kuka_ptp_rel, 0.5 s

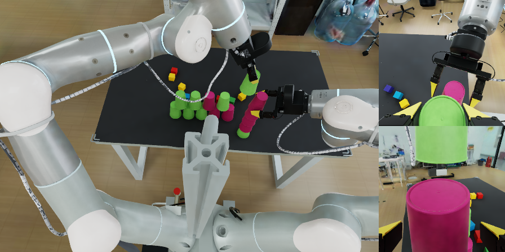R joints 40 3 -18 142 29 69 -83, 449 -180 239, 24 90 -36, 97 -25 0, 84. L joints -37 -41 1 92 16 33 41, 463 -137 382, 3 -54 -84, -100 -7 1, 46. Camera -90 49 962, 50 3 -86, 6 -100 0

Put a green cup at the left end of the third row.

R: PTP_REL {A1 -1.04, A2 -5.08, A3 -2.99, A4 -1.75, A5 10.73, A6 0.35, A7 -13.62}
R: GRIP(84.6)
L: PTP_REL {A1 5.19, A2 5.55, A3 0.82, A4 5.33, A5 -0.51, A6 1.35, A7 6.23}
L: GRIP(40.1)
